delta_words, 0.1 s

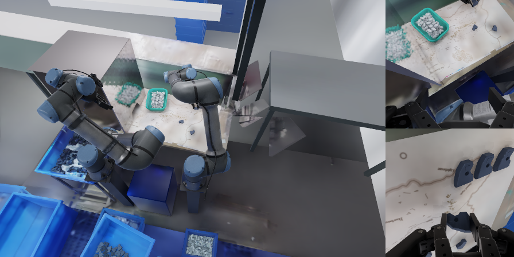R 27 1206 1024, 23 79 -57, 83 -46 -31, 36. L -461 835 734, 33 89 32, 71 -1 -70, 87. Camera 1250, 0 83 56, 100 0 0

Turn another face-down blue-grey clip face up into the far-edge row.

R up 3 away 17 tipaway 13 cw 16 tipright 21 close 36 L right 0 open 1
